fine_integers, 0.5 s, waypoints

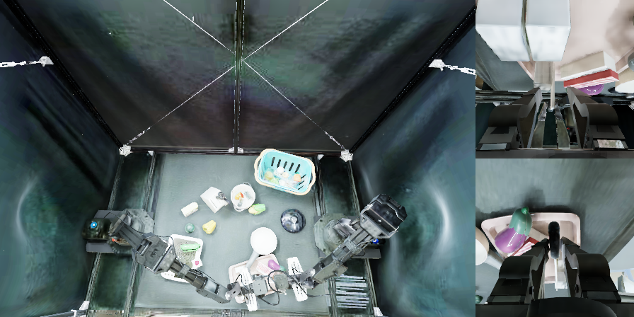R -186 -213 66, -6 40 -91, -98 -18 -2, 10. L -200 -132 54, 21 -75 -63, 97 26 1, 31. Camera -206 -1 1244, 44 -1 -90, 2 -100 2
-18627,-21276,6582,-21750,18101,4430,1040,-20032,-13243,5406,14278,18565,-6730,3055

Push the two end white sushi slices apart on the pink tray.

-18510,-21648,6160,-21853,18131,4271,0,-19474,-13459,4607,14093,18590,-6919,3019
